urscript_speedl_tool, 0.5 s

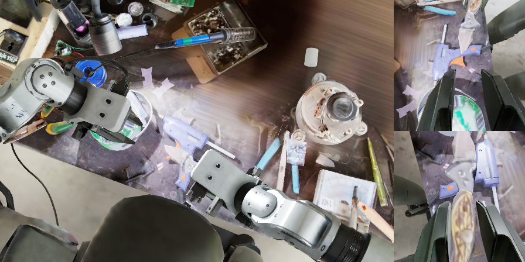R 20 912 64, -51 79 34, 59 3 81, 22. L -99 867 131, 67 66 -33, -42 -3 -91, 24. Camera 1017, 0 99 15, 100 0 0

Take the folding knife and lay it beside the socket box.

speedl(in_tool([0.020, -0.006, -0.008, 0.05, 0.00, -0.06]), a=5) # right
rq_move(255) # right
speedl(in_tool([0.026, 0.004, 0.024, -0.04, 0.00, 0.06]), a=5) # left
rq_move(183) # left
